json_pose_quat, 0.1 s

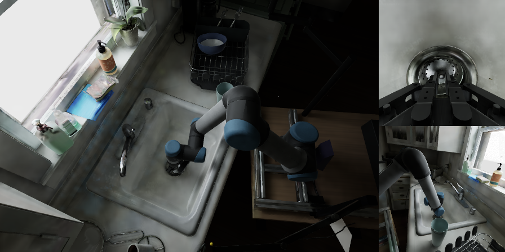R 586 87 -192, 1 0 -100, 50 87 1, 12. Camera 475 498 1142, 3 -45 -89, -100 -8 0
{"arm": {"position": [0.586, 0.087, -0.192], "rotation": [0.005, 0.259, 0.966, 0.001], "gripper": 0.012}}

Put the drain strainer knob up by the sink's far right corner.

{"arm": {"position": [0.582, 0.085, -0.174], "rotation": [0.000, 0.259, 0.966, 0.001], "gripper": 0.000}}
